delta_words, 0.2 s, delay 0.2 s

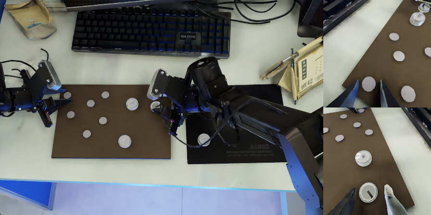R -30 825 359, -75 62 23, 29 0 96, 42. L -279 837 386, 69 62 38, 49 -1 -87, 32. Camera 861, -3 92 39, 100 3 0

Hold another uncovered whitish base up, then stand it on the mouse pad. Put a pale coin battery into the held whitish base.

R left 1 up 1 near 3 ccw 1 open 1 L right 0 tipaway 0 open 1
